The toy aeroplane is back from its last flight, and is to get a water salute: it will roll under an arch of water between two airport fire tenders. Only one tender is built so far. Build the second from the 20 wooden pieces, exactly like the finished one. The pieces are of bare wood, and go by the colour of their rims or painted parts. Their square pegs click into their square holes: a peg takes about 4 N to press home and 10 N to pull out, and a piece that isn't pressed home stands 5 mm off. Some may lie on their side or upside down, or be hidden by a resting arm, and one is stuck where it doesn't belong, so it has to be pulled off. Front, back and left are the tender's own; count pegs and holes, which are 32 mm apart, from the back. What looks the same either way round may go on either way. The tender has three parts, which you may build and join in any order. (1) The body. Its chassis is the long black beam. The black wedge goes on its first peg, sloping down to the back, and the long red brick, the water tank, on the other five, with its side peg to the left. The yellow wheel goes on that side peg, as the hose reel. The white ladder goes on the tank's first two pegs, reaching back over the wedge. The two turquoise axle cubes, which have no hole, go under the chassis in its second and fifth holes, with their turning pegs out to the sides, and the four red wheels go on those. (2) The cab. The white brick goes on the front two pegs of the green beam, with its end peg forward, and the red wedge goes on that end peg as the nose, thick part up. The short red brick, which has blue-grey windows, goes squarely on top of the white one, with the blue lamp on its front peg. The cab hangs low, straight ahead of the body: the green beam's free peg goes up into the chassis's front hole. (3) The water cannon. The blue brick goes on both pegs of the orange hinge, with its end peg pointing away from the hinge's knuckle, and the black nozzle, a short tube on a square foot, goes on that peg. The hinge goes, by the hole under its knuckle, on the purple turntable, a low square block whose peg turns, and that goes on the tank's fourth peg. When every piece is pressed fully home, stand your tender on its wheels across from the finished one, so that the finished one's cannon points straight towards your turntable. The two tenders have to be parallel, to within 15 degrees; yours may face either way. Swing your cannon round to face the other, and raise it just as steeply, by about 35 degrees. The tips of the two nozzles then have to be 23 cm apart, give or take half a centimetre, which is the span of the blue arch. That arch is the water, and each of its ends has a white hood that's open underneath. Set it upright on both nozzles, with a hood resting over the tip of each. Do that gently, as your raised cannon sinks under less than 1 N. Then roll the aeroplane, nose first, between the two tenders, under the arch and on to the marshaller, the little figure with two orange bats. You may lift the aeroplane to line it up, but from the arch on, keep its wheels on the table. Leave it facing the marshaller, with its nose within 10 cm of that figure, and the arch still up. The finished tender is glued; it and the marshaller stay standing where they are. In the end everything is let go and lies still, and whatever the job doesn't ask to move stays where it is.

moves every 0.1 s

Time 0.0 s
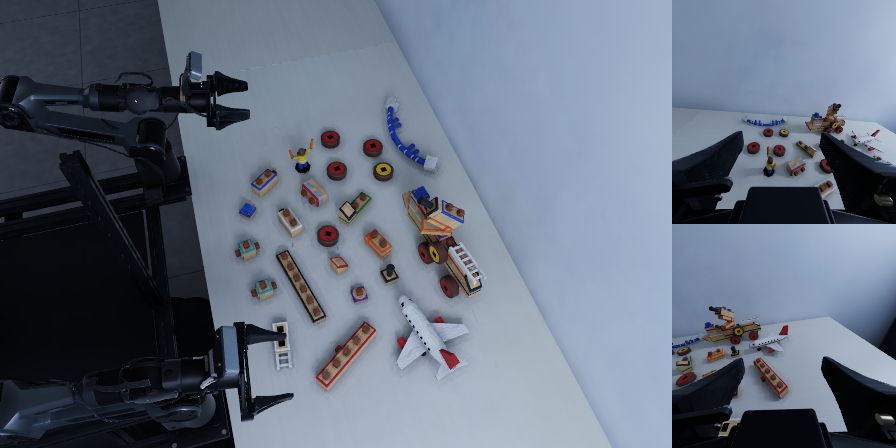C556 R483732336596522520518508402101 L455712480598515515517486403100

R500498503499498503500 L505500492500504504500
R501496507498496507500 L511501484499508508500
R503492513497493513500 L519503473499514517500
R504488518496490516500 L525505464499518523500
R507487522494488518500 L525511462500519528500
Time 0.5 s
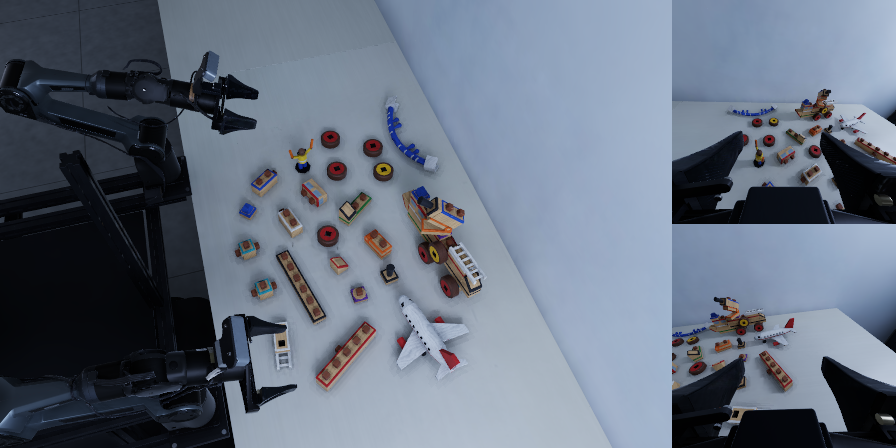C556 R484729340590536526525508403101 L461714472594534500505486401100

R509488525493487519500 L523516463501518531500
R511491527492487520500 L520522471503514533500
R512493529491487520500 L517526477505511534500
R513496531490488519500 L514527485507507534500
R515498532489489519500 L512527491509505533500
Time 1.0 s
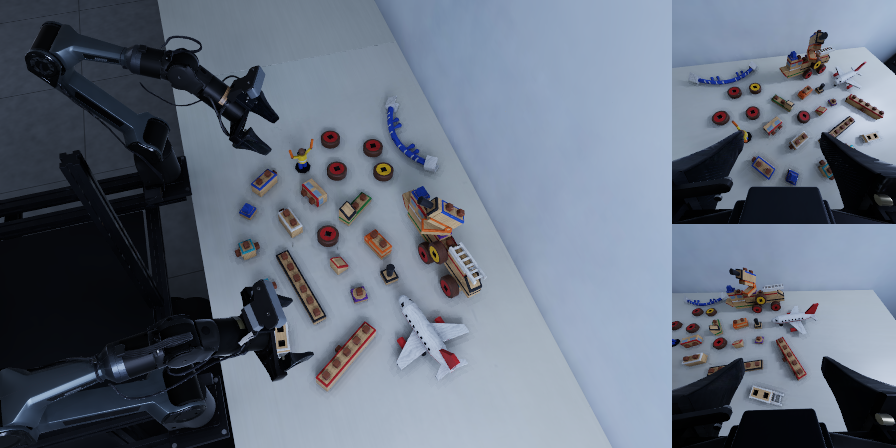C556 R488725352570562536541507409101 L471723462567573488493490401100

R516502533488489518500 L510524497510502528500
R516506534487489518500 L508521501510501523500
R514510536487489517500 L505514502509499517460
R513513537486489516500 L504510502507499512460
R511514533487491513500 L502505501504500507475
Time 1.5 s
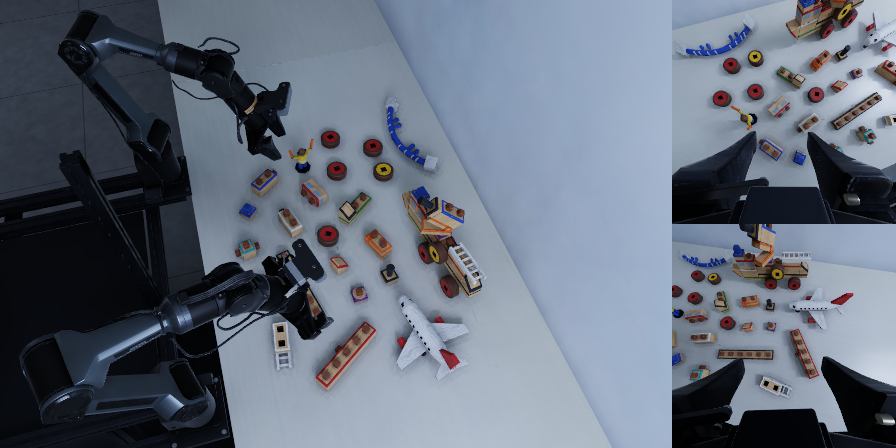C556 R493727365548581533552503415101 L474731462544590497494500400066

R509514529489492511500 L501502500502500503494
R506511521491495508460
R504509516493496506460
R502506508496498504474
R502503503497499502493
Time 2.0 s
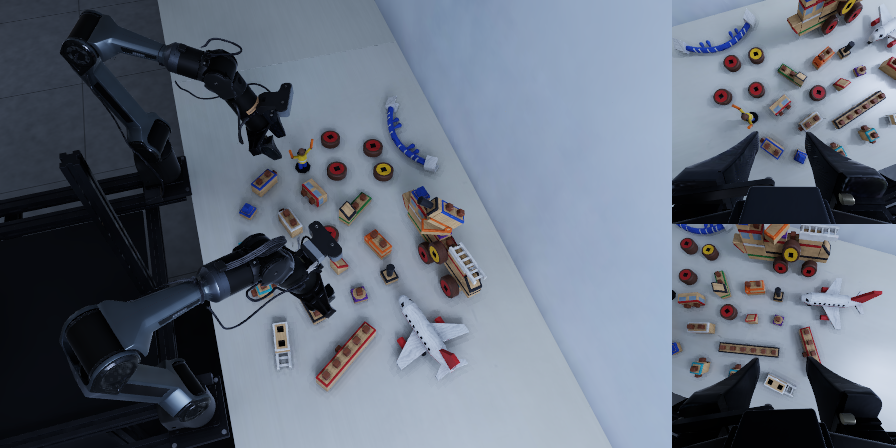C556 R495732374535590526559501419061 L474732462541591498494501400061

hold
hold
hold
hold
hold
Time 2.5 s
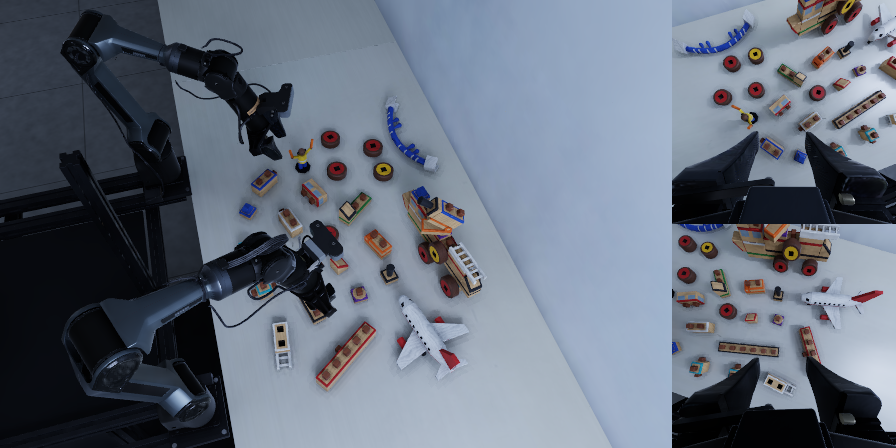C556 R496732374534590525559500419061 L474732462541591499494501400061

hold
hold
hold
hold
L509502497498495502500
L518503495497489504500
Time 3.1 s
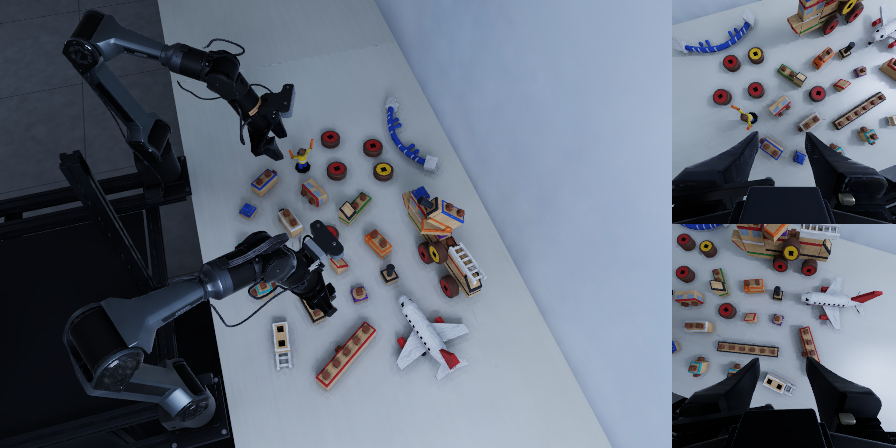C556 R496732374534591525559500419061 L475732462540592499497500400061

L532508489495479507500
L542512484494472509500
L547519480494467510500
L548524478494465510500
L545531476496463508500
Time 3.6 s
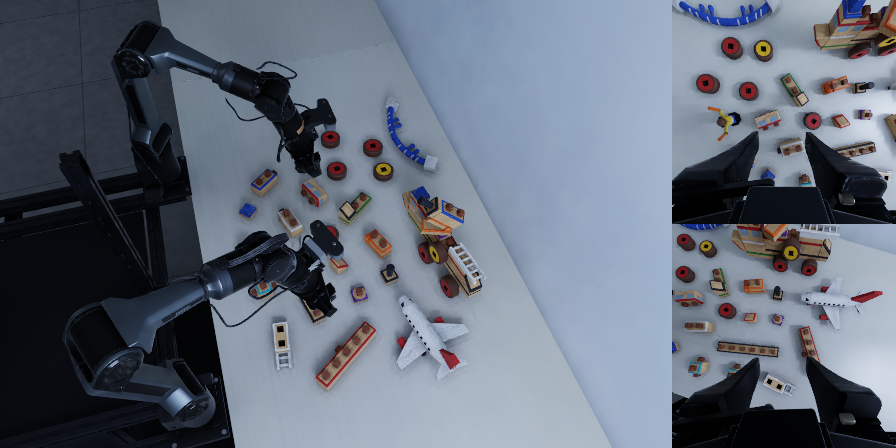C556 R496732374534591525559500419061 L494740455527596506537496407061

L542536476498462507500
L538543476500462505500
L534547477501463504500
L525546484502471502500
L518542491502478501500
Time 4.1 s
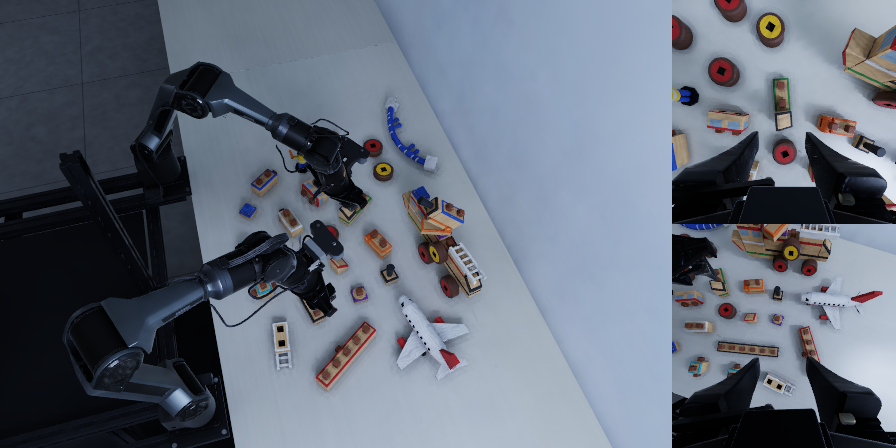C556 R496732374534591525559500419061 L509760445515597517576499435061

L509528500502488501488
L505516504501494500488
L503505504500498500494
L503500503
L502498503
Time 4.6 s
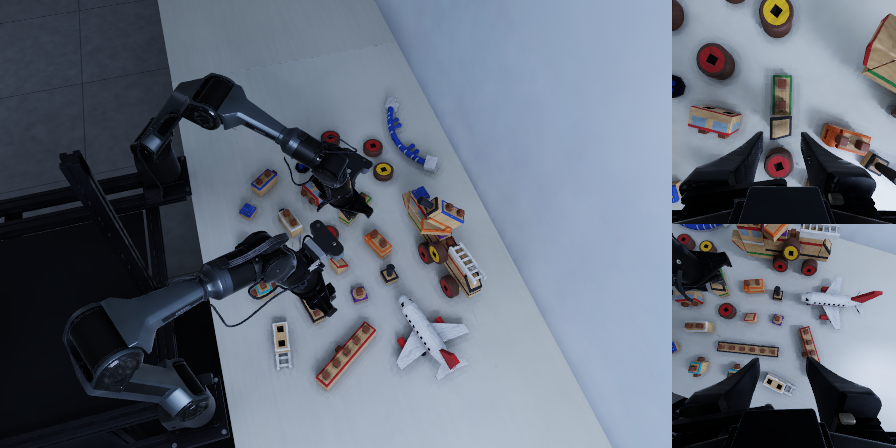C556 R496732374534591525559500419061 L510766445513597520580502441049

L501498502
L501499502
L501499502
L501499502
L501499502
L500499502
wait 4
L501507502
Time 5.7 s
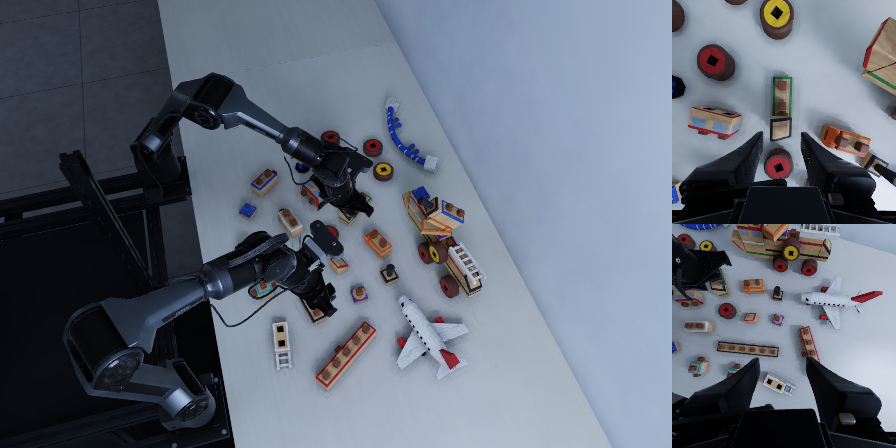C556 R496732374534591525559500419061 L510766446513597520581501441049

L502516505
L502521506
L502525506
L501523505
L500518504
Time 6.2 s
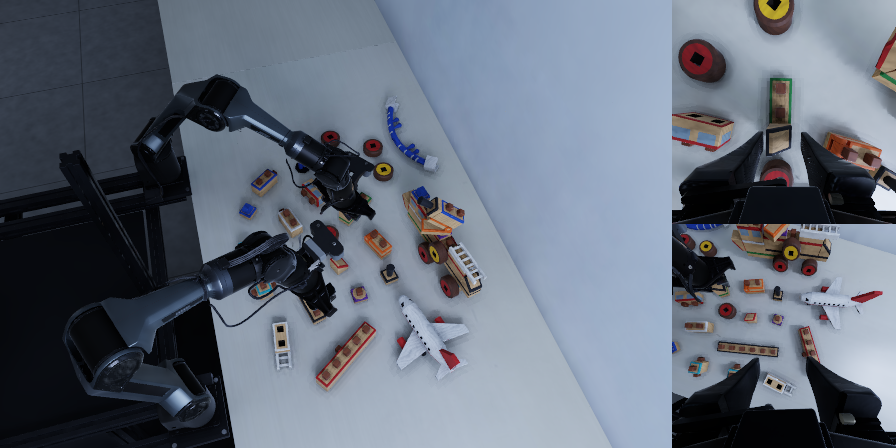C556 R496732374534591525559500419061 L512772447514597518581500441049

L499512503
L498508503
L498506502
L497506502
L498506502502500501469
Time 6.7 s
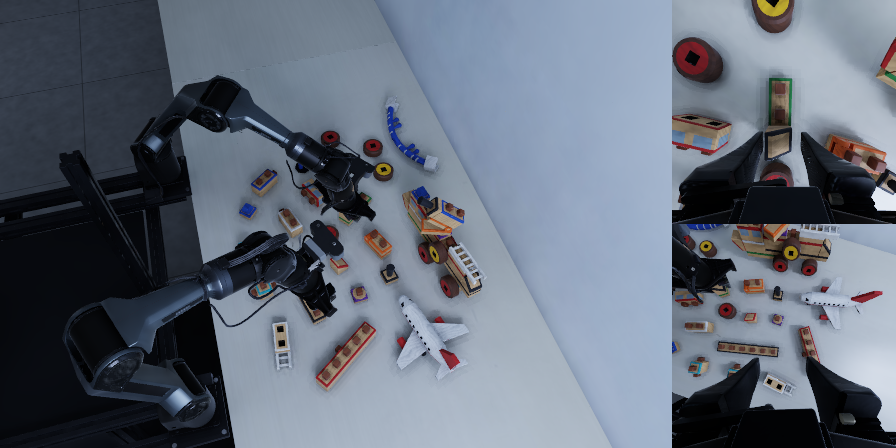C556 R496732374534591525559500419061 L512773447514597519581500441043

L497506502502500501469
L498505502501500501484
L498504501501500501489
L498504500501500501489
L498504500501500501489
L498504500
